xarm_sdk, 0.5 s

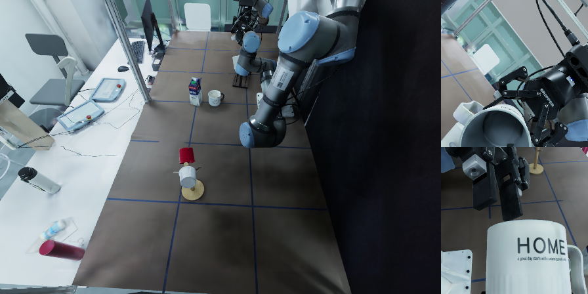R 286 -151 438, 10 60 -79, 99 -13 2, 78. L 268 -71 500, 2 -97 -25, -60 -21 77, 35. Camera 377 1132 1020, 2 -57 -82, -100 -4 1
right.set_servo_cartesian([285.5, -150.7, 438.2, 178.2, -37.6, 83.6])
right.set_gripper_position(757)
left.set_servo_cartesian([268.4, -71.3, 500.0, 107.7, -35.8, -9.2])
left.set_gripper_position(337)

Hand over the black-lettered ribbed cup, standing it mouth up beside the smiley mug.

right.set_servo_cartesian([285.6, -150.7, 438.4, 178.2, -37.6, 83.6])
right.set_gripper_position(365)
left.set_servo_cartesian([268.4, -108.6, 490.2, 108.6, -36.0, -9.0])
left.set_gripper_position(339)
